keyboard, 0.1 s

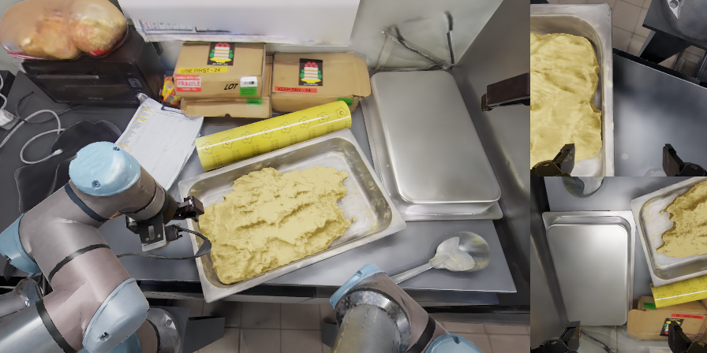R 361 333 279, 2 88 48, -100 2 1, 87. L -225 636 187, 2 100 4, -96 3 -29, 88. Camera 769, -2 90 44, 100 3 0

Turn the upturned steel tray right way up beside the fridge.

-
